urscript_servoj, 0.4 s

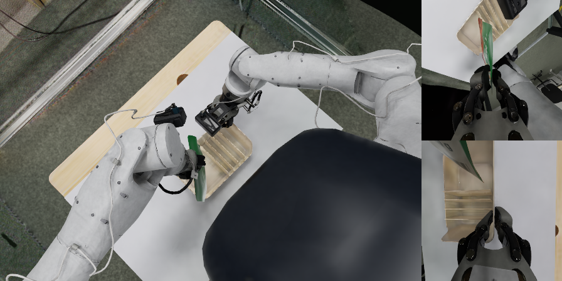R joints -52 -41 33 -85 -58 -54 23, 358 -154 86, -2 64 -76, 100 -3 -5, 3. L joints 4 -70 -4 -100 -9 38 -79, 291 -24 282, -20 -19 -96, -60 -75 27, 3. Camera 195 20 1104, 13 -14 -98, -73 -69 0
servoj([-0.9122, -0.7091, 0.5843, -1.4784, -1.0100, -0.9470, 0.4044]) # right
rq_move(249) # right
servoj([0.0735, -1.2238, -0.0772, -1.7478, -0.1563, 0.6657, -1.3799]) # left
rq_move(249) # left

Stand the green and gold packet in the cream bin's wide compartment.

rq_move(255) # right
servoj([0.0355, -1.2597, 0.0180, -1.6721, -0.2254, 0.6217, -1.2839]) # left
rq_move(255) # left
